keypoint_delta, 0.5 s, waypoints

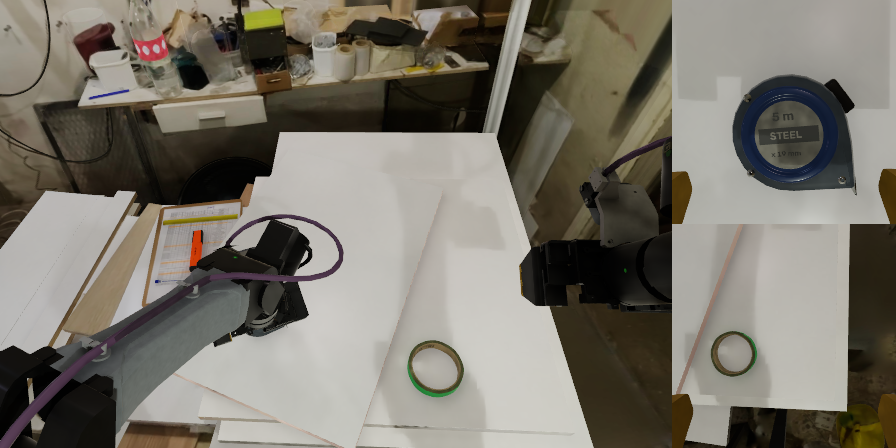R 274 408 264, -1 88 47, 100 2 -2, 93. L -134 627 342, -19 91 37, 92 4 38, 93. Camera 712, 0 76 65, 100 1 0

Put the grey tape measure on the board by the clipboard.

L492541521512497500507504511
